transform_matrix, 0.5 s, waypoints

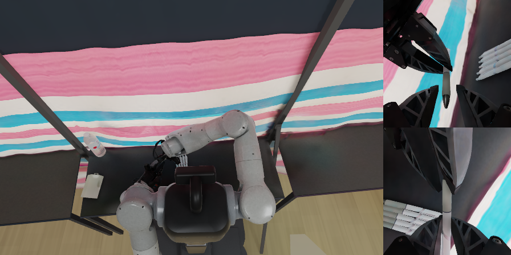R 351 136 117, 22 20 -96, 75 59 29, 10. L 316 182 108, 84 -50 -20, -37 -28 -88, 25. Camera -189 2 1287, 52 1 -85, -1 -100 -2
right matrix: -0.622 0.751 0.221 0.351 0.783 0.591 0.195 0.136 0.016 0.295 -0.955 0.117; gripper: 0.010
left matrix: -0.390 -0.374 0.841 0.316 -0.817 -0.280 -0.504 0.182 0.424 -0.884 -0.197 0.108; gripper: 0.025

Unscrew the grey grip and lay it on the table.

right matrix: -0.623 0.751 0.220 0.351 0.782 0.592 0.195 0.136 0.016 0.294 -0.956 0.117; gripper: 0.000
left matrix: -0.395 -0.380 0.836 0.320 -0.816 -0.273 -0.510 0.175 0.422 -0.884 -0.202 0.108; gripper: 0.000
